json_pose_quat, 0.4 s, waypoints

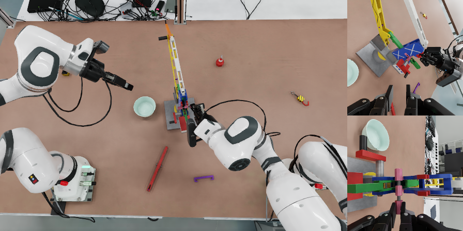R 257 -52 225, 80 37 -48, 48 9 87, 13. L 274 206 372, -8 -73 -68, -49 -57 66, 24. Camera -124 9 1060, 38 3 -93, 2 -100 -3
{"right": {"position": [0.257, -0.052, 0.225], "rotation": [0.247, 0.506, 0.695, 0.448], "gripper": 0.013}, "left": {"position": [0.274, 0.206, 0.372], "rotation": [0.394, 0.883, -0.249, 0.063], "gripper": 0.024}}

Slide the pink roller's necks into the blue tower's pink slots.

{"right": {"position": [0.259, -0.042, 0.225], "rotation": [0.246, 0.510, 0.693, 0.447], "gripper": 0.000}, "left": {"gripper": 0.025}}
